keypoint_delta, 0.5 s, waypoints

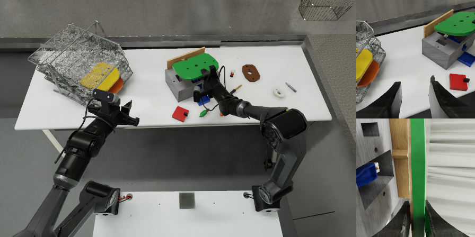R 116 718 620, -36 21 91, -9 -98 20, 12. L -169 602 388, 25 46 85, 96 3 -29, 32. Camera 895, 1 87 49, 100 -1 0

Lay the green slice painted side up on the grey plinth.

R501515504499486503501509498 L500500500504500498495499501
